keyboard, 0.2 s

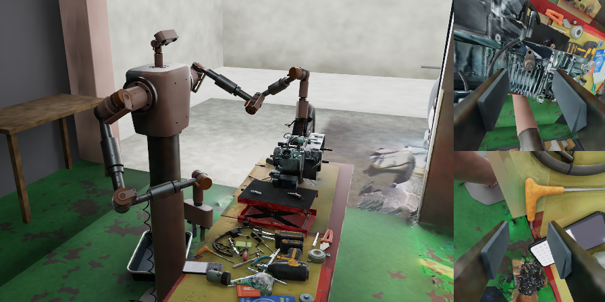R -124 958 1534, -2 100 0, 79 2 -62, 39. L 365 611 1937, -7 96 -27, -7 -27 -96, 42. Camera 1049, 0 34 94, 100 0 0

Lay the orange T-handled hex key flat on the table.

esc
